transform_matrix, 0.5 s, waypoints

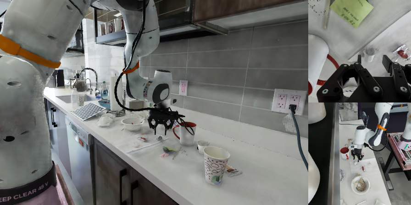R 573 179 55, 16 18 -97, -75 66 0, 51. Camera 15 -427 396, 63 75 -21, 77 -64 3
matrix: -0.638 -0.754 0.155 0.573 -0.733 0.657 0.178 0.179 -0.236 0.000 -0.972 0.055; gripper: 0.051

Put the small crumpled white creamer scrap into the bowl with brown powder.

matrix: -0.641 -0.751 0.156 0.582 -0.729 0.660 0.181 0.191 -0.239 0.003 -0.971 0.017
